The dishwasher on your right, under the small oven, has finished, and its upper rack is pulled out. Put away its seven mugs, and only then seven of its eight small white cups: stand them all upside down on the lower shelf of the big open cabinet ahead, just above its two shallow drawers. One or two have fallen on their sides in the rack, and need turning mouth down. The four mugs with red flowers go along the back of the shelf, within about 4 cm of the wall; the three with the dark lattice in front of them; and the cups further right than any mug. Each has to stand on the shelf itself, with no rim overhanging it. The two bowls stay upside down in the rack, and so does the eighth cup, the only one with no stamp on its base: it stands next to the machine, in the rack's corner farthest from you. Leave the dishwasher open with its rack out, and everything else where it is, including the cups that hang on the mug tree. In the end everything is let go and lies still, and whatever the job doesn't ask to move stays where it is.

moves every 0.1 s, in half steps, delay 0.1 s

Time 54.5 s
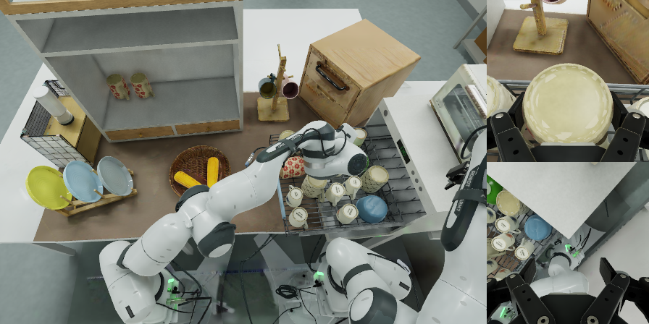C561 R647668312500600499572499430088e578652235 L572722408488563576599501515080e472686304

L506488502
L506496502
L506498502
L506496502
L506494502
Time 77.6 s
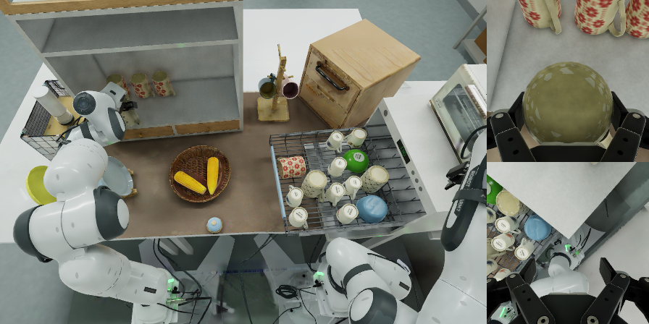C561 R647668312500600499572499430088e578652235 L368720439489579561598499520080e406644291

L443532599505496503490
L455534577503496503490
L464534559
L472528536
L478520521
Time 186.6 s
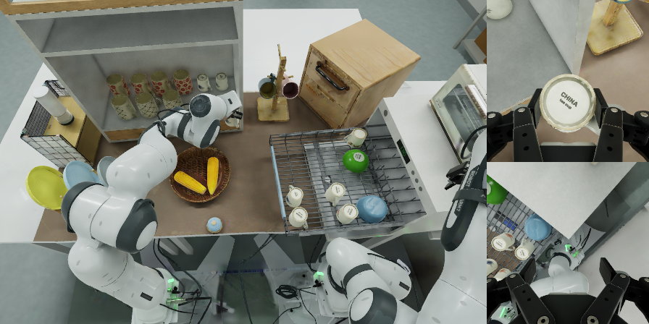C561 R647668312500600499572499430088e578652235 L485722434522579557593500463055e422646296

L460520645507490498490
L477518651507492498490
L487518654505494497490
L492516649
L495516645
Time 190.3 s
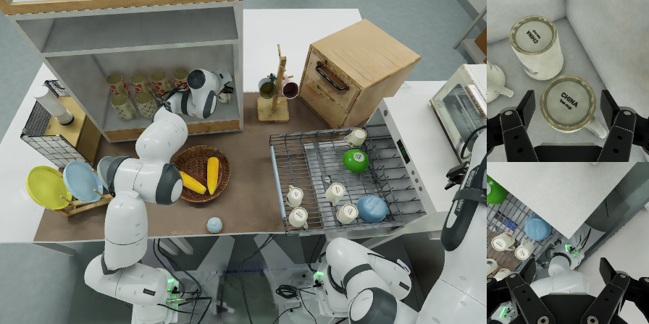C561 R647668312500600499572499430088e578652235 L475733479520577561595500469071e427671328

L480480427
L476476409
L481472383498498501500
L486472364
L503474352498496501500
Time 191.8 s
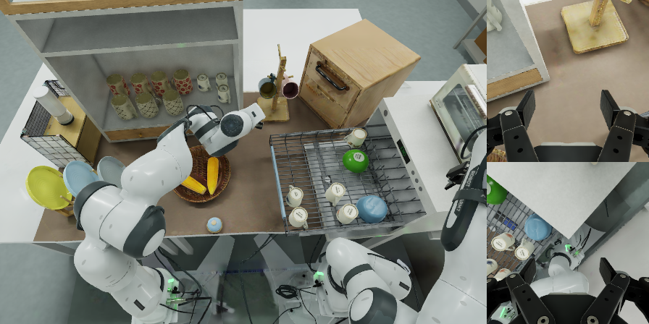C561 R647668312500600499572499430088e578652235 L507725421515577562597500476071e428646293

L594482353500476500500
L597482358502476501500
L599480365502474499500
L603476374504474499500
L610474380506474500500
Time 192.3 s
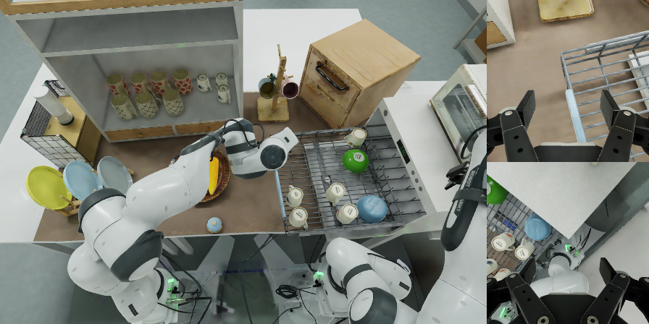C561 R647668312500600499572499430088e578652235 L530724391509578562599500486071e431645285

L614476387508476500500
L623482392508476500500
L628486397508476500500
L633490400509478498500
L639492404509480498500
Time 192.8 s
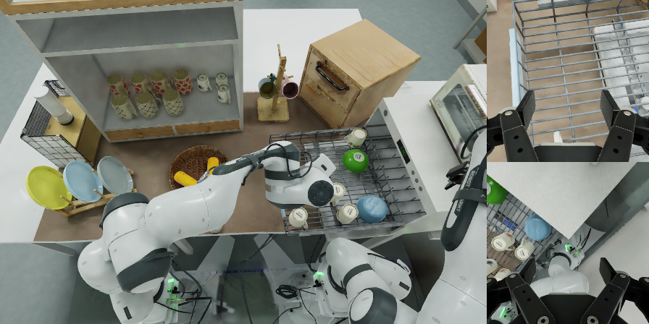C561 R647668312500600499572499430088e578652235 L553721364502579562600501495071e441648282

L643492405509482498500
L638496416509484498500
L633498427509486498500
L614504451509486498500
L597508469509488496500
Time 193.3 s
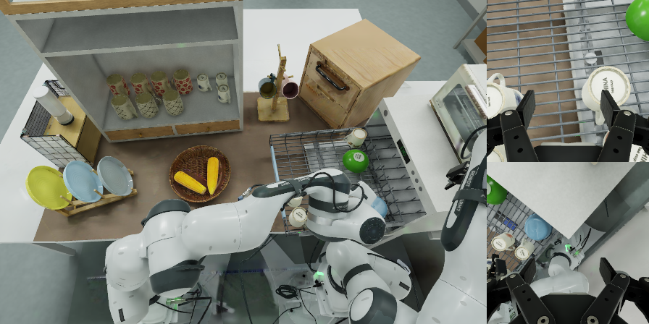C561 R647668312500600499571499430088e578652235 L577723341500579561600502499071e458659281

L571512496509488496500
L550514515509488496500
L527504522511488497500
L515492522511490497500
L506482518511490497500
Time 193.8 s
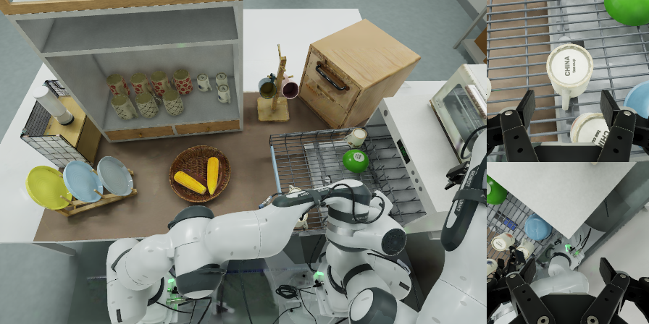C561 R647668312500600499571499430088e578652235 L588728337499579561600502500071e469669281

L500478515511490497500
L499478512511492497500
L497480512511492499500
L498486508509492498500
L501492504506494500500
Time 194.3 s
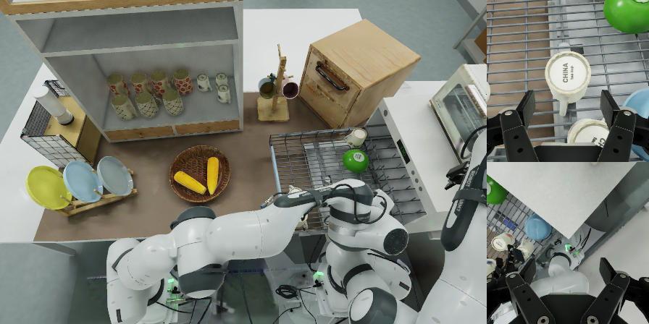C561 R647668312500600499571499430088e578652235 L589727339498578563600501502071e471671281

L501498502
hold
hold
hold
hold
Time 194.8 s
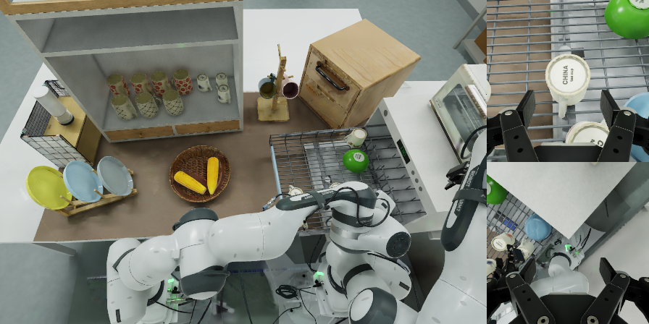C561 R647668312500600499571499430088e578652235 L589726339497576565600500505071e472672280

hold
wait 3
L498506508498502499506
L497514518498502499506
L497524526498502499506
L497534534
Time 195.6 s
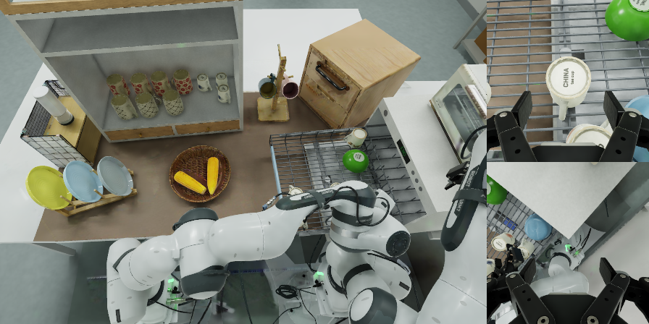C561 R647668312500600499571499430088e578652235 L589726340496576565600501505077e472672281

L499542537
L501544535
L502542532
L503538530
L505530522
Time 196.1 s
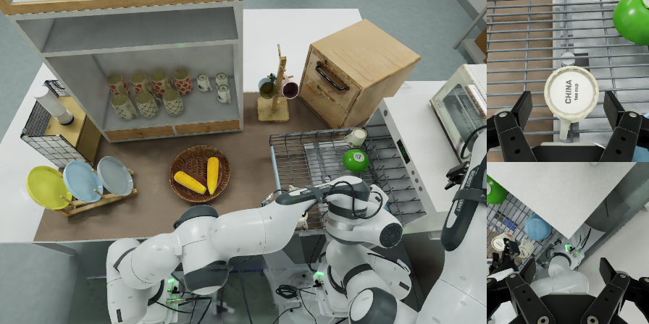C561 R647668312500600499571499430088e578652235 L588732346495576565600501506077e472674283

L504524517
L505516512
L504512507
L505508505
L505508505
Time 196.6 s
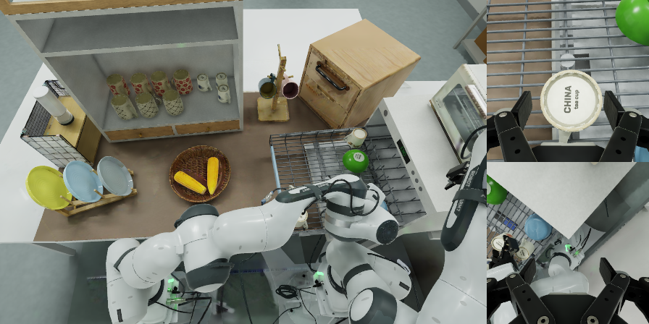C561 R647668312500600499571499430088e578652235 L588735349495576565600502506077e473674284

L503506505
L503508505
L501506504
hold
L496498499
L495494497
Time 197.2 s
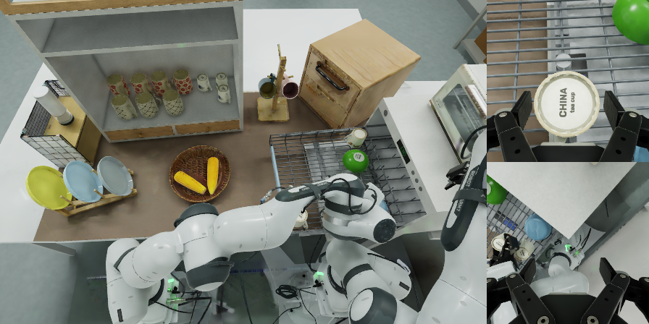C561 R647668312500600499571499430088e578652235 L589737350497576564600500504077e473674285

L495494495
L497494495
L499496498
L499500498
hold
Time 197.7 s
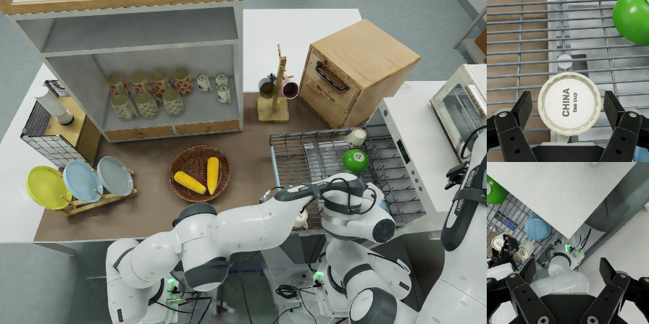C561 R647668312500600499571499430088e578652235 L588736349498576565600500504077e472673284

hold
hold
hold
hold
L502500501500498500460
L502500501500498500460
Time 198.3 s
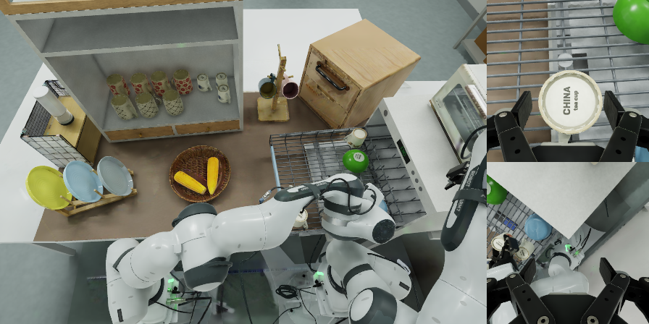C561 R647668312500600499571499430088e578652235 L588736349497576564600500504076e472673284

L502500501500498500460
L502500501500500500460
L502500501500500500460
L502500501500500500460
hold
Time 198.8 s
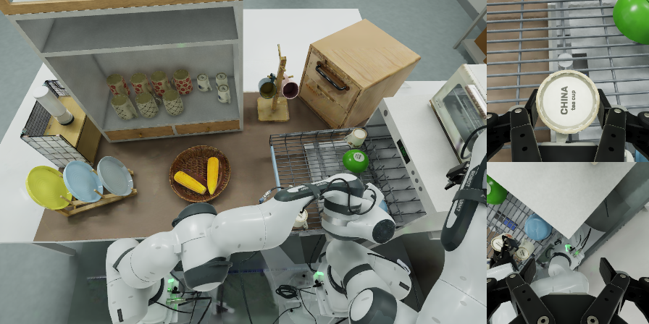C561 R647668312500600499571499430088e578652235 L588736349497576564600500504059e472673284

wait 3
L502492501
L502482501
L502468501
L499456502
L498446501
L496440501
L494454498
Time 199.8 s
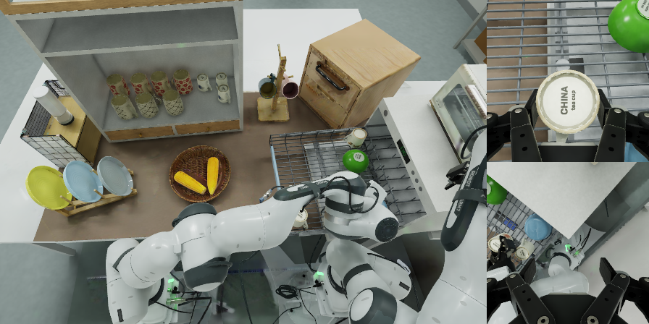C561 R647668312500600499571499430088e578652235 L589731349498576565600498505059e472673284

L493470496
L493486496498502506490
L493494494498502506490
L493494494498502506490
L495494495498502506490
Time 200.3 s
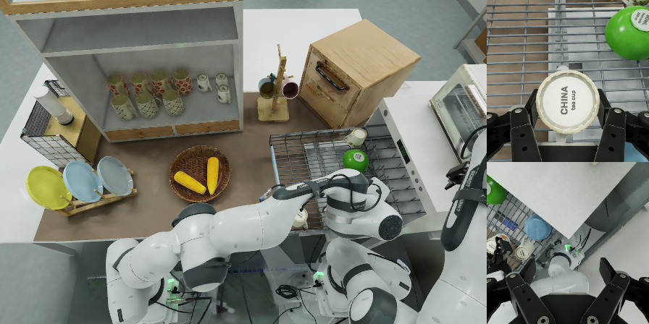C561 R647668312500600499571499430088e578652235 L589727350498576565600498505059e471673284

L495494495498502506490
L497496495
L499498496
hold
hold
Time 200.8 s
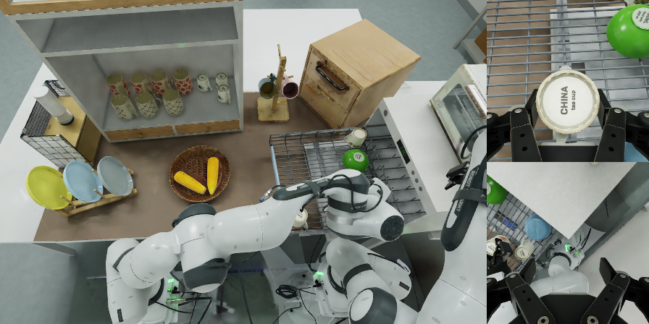C561 R647668312500600499571499430088e578652235 L588726349497576565600500504059e472673284

hold
hold
hold
hold
hold
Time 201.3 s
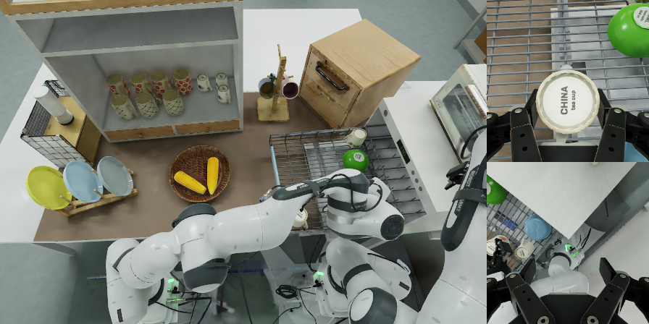C561 R647668312500600499571499430088e578652235 L588726349497576565600501505059e472673284

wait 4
L493492511
L484482521
L465476540
L448472557
L419470580
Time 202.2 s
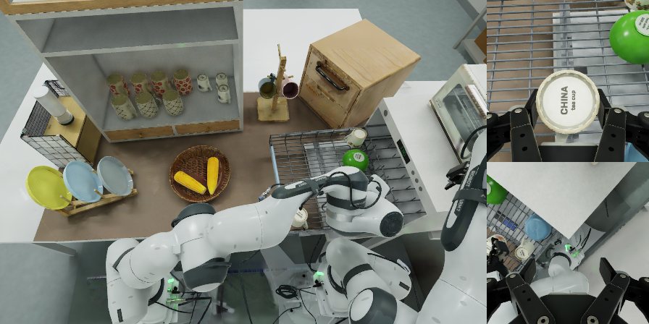C561 R647668312500600499571499430088e578652235 L586724353496576565600501505059e470672285

L399472594
L373478607
L357482612497506497490
L343488610497506497490
L336492606496506499490
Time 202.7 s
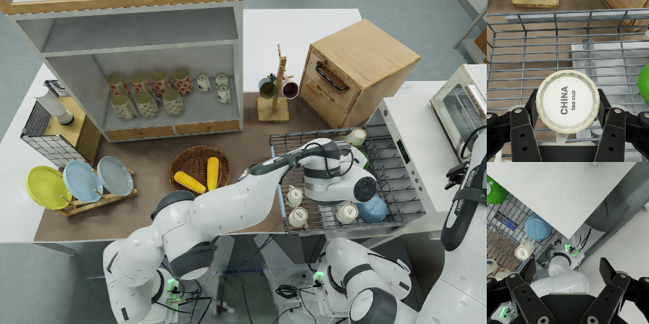C561 R647668312500600499571499430088e578652235 L570718375496576565600501506059e460663290

L334498597498506499490
L336500590498506499490
L339504580496508499490
L340506574497508497490
L340508568497508497490
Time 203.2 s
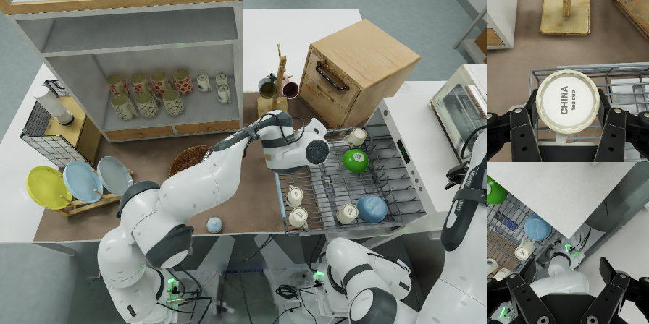C561 R647668312500600499571499430088e578652235 L542716400495576565600501506059e445653293

L341510564499506498490
L338512559499506498490
L338512557497508497490
L336516557497508497490
L335516556497508497490
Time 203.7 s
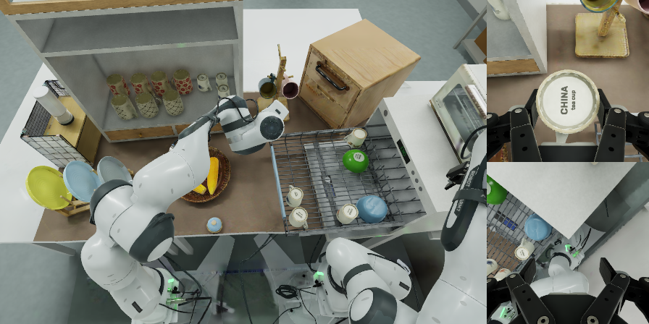C561 R647668312500600499571499430088e578652235 L512717420496576565600501505059e433648294

L335518556499508498490
L337522555499508498490
L344524561499506498490
L349528564499506496490
L361530580499506496490
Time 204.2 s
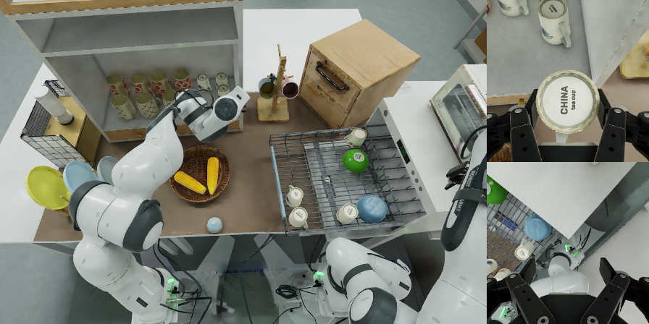C561 R647668312500600499571499430088e578652235 L480719437496577564600502503059e425647296

L374536595499506496490
L394544615501506498490
L409544634501506498490
L433542638
L452540636503504497490
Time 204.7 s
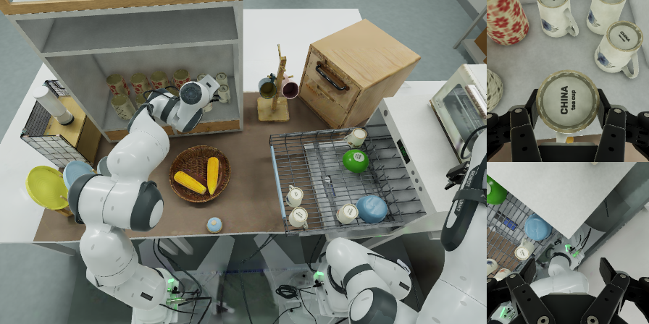C561 R647668312500600499571499430088e578652235 L453724456497578563600502502059e422651306

L472538617503504497490
L483536599503504497490
L492534570
L497534551
L503530530
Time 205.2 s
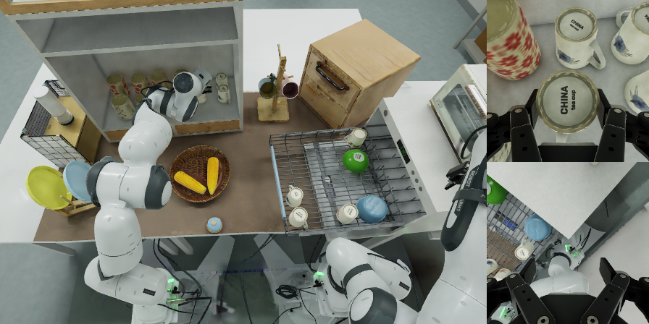C561 R647668312500600499571499430088e578652235 L445731474498577563600502501059e422661321

L506526518
L506516508
L505508503502502494490
L505502503503502495490
L504502501
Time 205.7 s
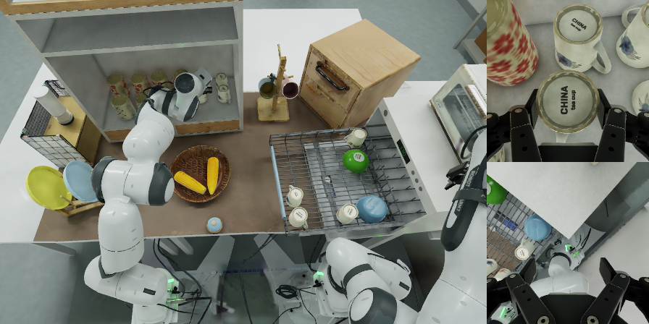C561 R647668312500600499571499430088e578652235 L445735477498578563600502501059e423665324

L504502501
L504504499
L502504499
L501504496
L501504496
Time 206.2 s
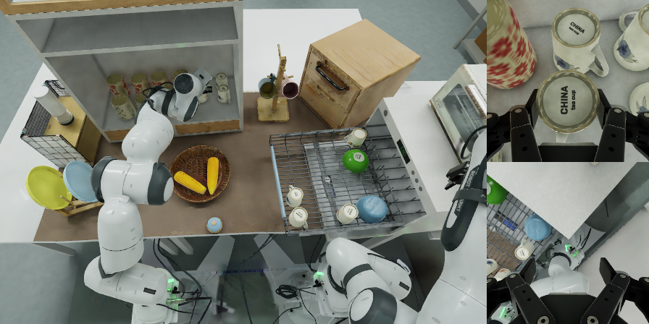C561 R647668312500600499571499430088e578652235 L446735478499577564600501500059e422665325

L500502494
L500502494
L500502494
L500502494
L500502492498498499514
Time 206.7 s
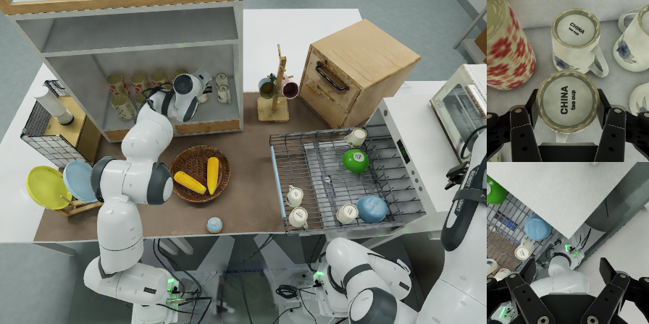C561 R647668312500600499571499430088e578652235 L446735478500576565600500500059e422665325

L500502492498498499512
L500502492498498499512
L500502494498498499506
L501496496
L501494498
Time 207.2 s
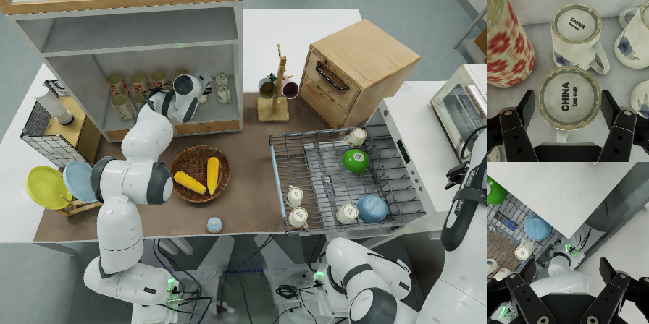C561 R647668312500600499571499430088e578652235 L446736478500577564600500500071e422665325

L501494498
hold
hold
hold
hold
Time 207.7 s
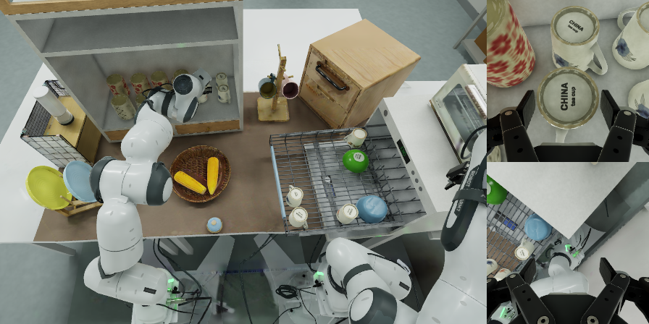C561 R647668312500600499571499430088e578652235 L446735477500577564600500500071e422664324

L497500489
L497496479
L496492466
L497488456
L497482441501502502500
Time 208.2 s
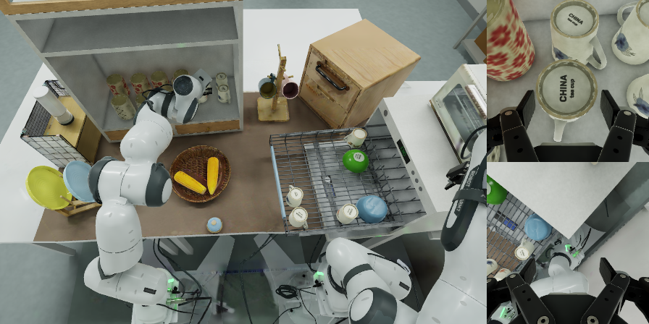C561 R647668312500600499571499430088e578652235 L446735475500577563600499501071e422663322

L498478429
L500474405503510503500
L503472385503516503500
L512468365503528503500
L522462351503538503500
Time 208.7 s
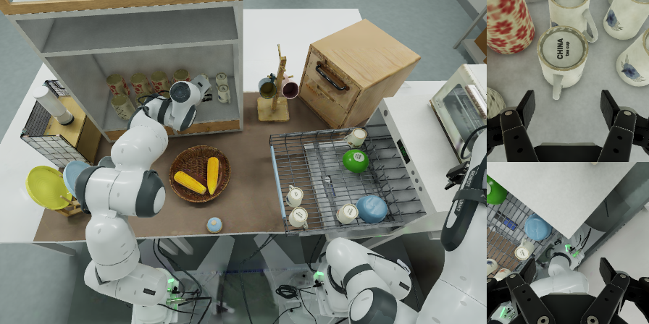C561 R647668312500600499571499430088e578652235 L448732461502578563600499498071e420654312

L532458360503546503500
L533456374505548503500
L533454395507550504500
L535454414509550506500
L542450420509556506500
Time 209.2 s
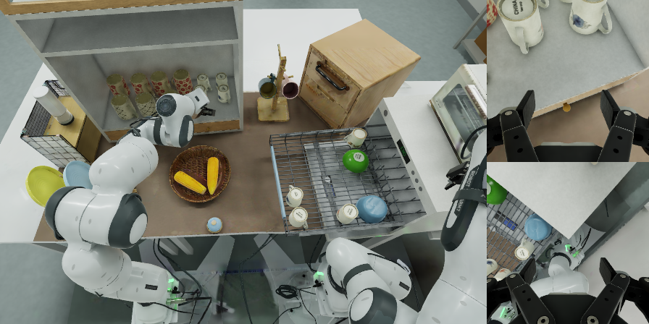C561 R647668312500600499571499430088e578652235 L456725438520578559596496472071e416644293

L550446420507560506500
L567434408507572506500
L582422397507582506500
L601418384507592504500
L615416377508598502500
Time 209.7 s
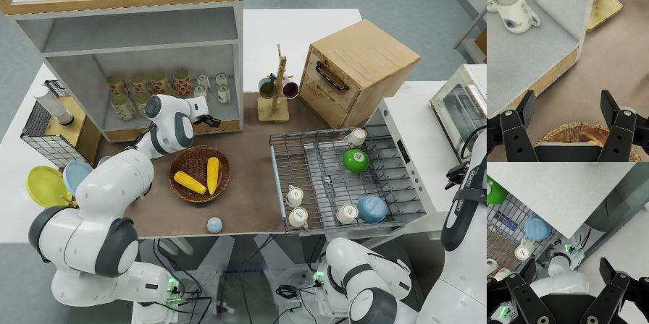C561 R647668312500600499571499430088e578652235 L469716419542578546576498435071e415641279

L621424376508600500500
L626434380508602500500
L629454385509602498500
L631470387507602498500
L632490392507602498500
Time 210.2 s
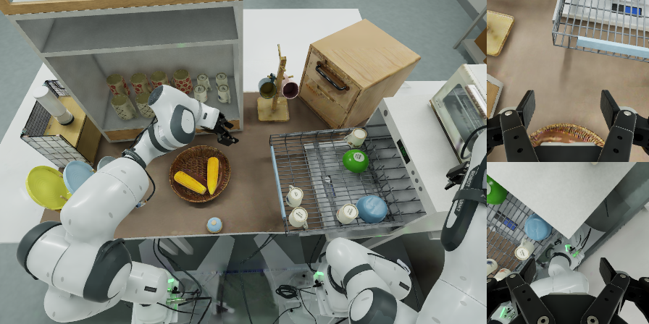C561 R647668312500600499571499430088e578652235 L493705390562578512522498402071e414640270

L634506396505602497500
L637524403505592495500
L640538406505584495500
L639554410505568497500
L637562412505554497500
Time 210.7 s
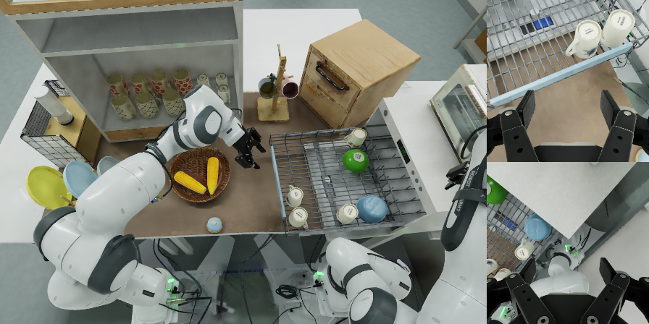C561 R647668312500600499571499430088e578652235 L518708363559577476464499407071e418641276

L625566425505536497500
L613570438505520497500
L594566465507510498500
L577564481507504496500
L551544503505500495500
